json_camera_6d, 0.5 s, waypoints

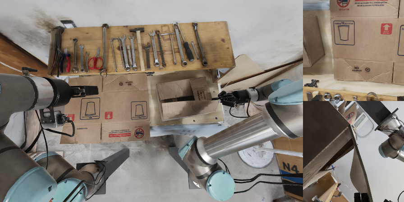R 349 -4 804, -99 13 1, 7 57 -82, 4. L -233 -32 514, 16 -8 98, -98 7 17, 88. Camera 1024, 0 -22 -97
{"right": {"position": [0.349, -0.004, 0.804], "rotation": [0.113, 0.809, 0.577, 0.065, 0.574, -0.816], "gripper": 0.004}, "left": {"position": [-0.233, -0.032, 0.514], "rotation": [0.085, 0.994, 0.064, -0.984, 0.074, 0.165], "gripper": 0.088}}

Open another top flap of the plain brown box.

{"right": {"position": [0.326, 0.075, 0.767], "rotation": [0.015, 0.360, 0.933, 0.013, 0.933, -0.360], "gripper": 0.000}, "left": {"position": [-0.032, -0.022, 0.587], "rotation": [0.059, 0.977, -0.205, -0.930, 0.128, 0.345], "gripper": 0.088}}
